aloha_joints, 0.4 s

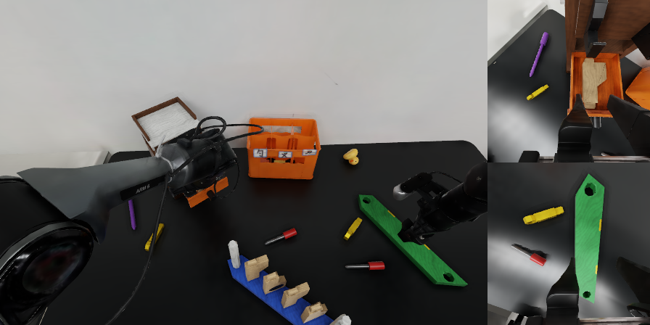R joints -10 102 -45 12 29 -50, 299 -336 59, 15 8 -99, 47 -88 0, 67. L joints -33 110 -74 37 53 -94, 392 162 143, 40 29 -87, 58 -81 -1, 46. Camera 27 36 628, 65 3 -76, -1 -100 -4
[-0.581, 1.923, -1.295, 0.649, 0.931, -1.649, 0.46, -0.179, 1.777, -0.791, 0.201, 0.502, -0.869, 0.68]

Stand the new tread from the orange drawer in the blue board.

[-0.562, 1.946, -1.278, 0.667, 0.885, -1.662, 0.46, -0.179, 1.777, -0.791, 0.201, 0.502, -0.869, 0.68]
